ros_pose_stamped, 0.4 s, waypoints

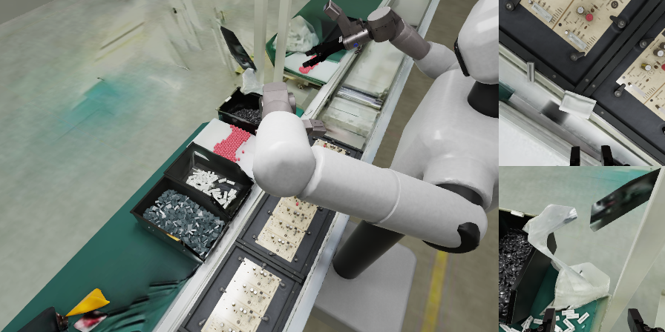R 468 -334 236, 77 24 -59, 28 -96 -3, 70. L 387 62 99, -4 -5 -100, -65 76 -1, 20. Camera 180 570 829, 30 -51 -81, -86 -51 0
right_pose: {position: {x: 0.4683, y: -0.3337, z: 0.2364}, orientation: {x: -0.883, y: -0.118, z: -0.448, w: 0.075}}
right_gripper: {position: 0.0701}
left_pose: {position: {x: 0.3872, y: 0.0616, z: 0.0991}, orientation: {x: 0.348, y: -0.937, z: 0.016, w: 0.029}}
left_gripper: {position: 0.0198}

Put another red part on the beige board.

right_gripper: {position: 0.0702}
left_pose: {position: {x: 0.4996, y: 0.0512, z: 0.1039}, orientation: {x: 0.115, y: -0.993, z: 0.004, w: 0.029}}
left_gripper: {position: 0.0205}
